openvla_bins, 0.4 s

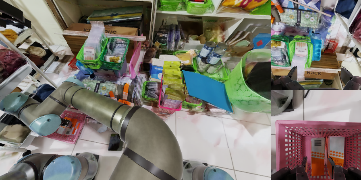R -401 203 643, 5 52 85, -98 -14 14, 43. L -409 -227 384, 6 -4 100, -100 -4 6, 87. Camera 750, -3 -51 -86

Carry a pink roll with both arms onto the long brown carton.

132 120 113 128 128 128 59 128 128 128 128 128 128 254
